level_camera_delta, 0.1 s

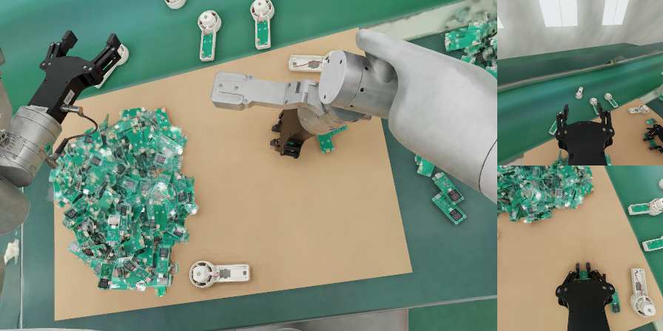R -149 687 245, -56 82 11, 14 -3 99, 17. L -381 502 343, 23 29 93, 97 -3 -24, 71. Camera 701, -27 93 27, 96 28 0

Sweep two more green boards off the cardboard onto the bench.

R548504495497498498501
